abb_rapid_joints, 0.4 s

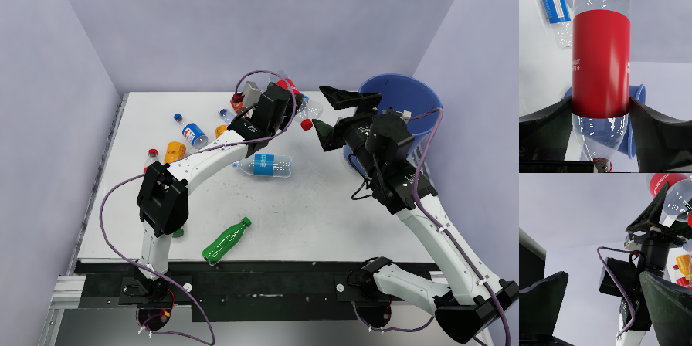R joints 29 59 67 -13 10 95, 315 -130 418, 95 32 -8, -10 5 -99, 91. L joints -45 115 103 -10 -22 -83, 464 -91 263, 89 -31 -35, 22 -38 90, 62. Camera -174 15 951, 51 0 -86, -1 -100 0
T_ROB_R: MoveAbsJ [28.5,58.6,67.2,-13.2,9.8,95.3], vmax, fine, tool0;
T_ROB_R: g_MoveTo 91.0;
T_ROB_L: MoveAbsJ [-44.9,115.2,103.3,-10.0,-22.4,-82.7], vmax, fine, tool0;
T_ROB_L: g_MoveTo 62.3;

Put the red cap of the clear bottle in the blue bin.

T_ROB_R: MoveAbsJ [29.3,62.0,62.0,-10.2,9.5,102.8], vmax, fine, tool0;
T_ROB_L: MoveAbsJ [-41.2,106.3,92.0,7.9,-17.1,-100.7], vmax, fine, tool0;
T_ROB_L: g_MoveTo 22.3;
